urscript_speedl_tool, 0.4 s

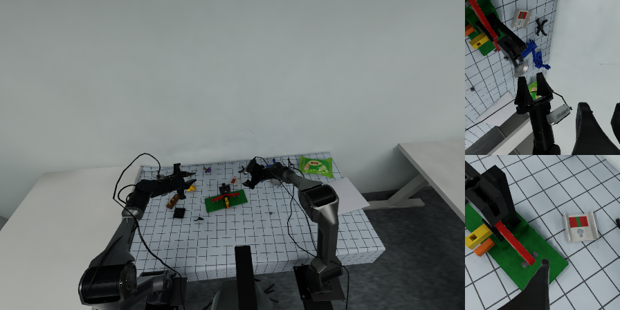R 60 825 561, -55 76 35, 51 -3 86, 73. L -191 654 455, 54 54 65, -13 -71 69, 22. Camera 984, -2 75 66, 100 3 0

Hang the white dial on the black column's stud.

speedl(in_tool([-0.012, 0.049, 0.100, 0.06, -0.02, -0.05]), a=5) # right
rq_move(68) # right
speedl(in_tool([0.000, -0.002, 0.003, 0.01, -0.01, 0.00]), a=5) # left
rq_move(200) # left
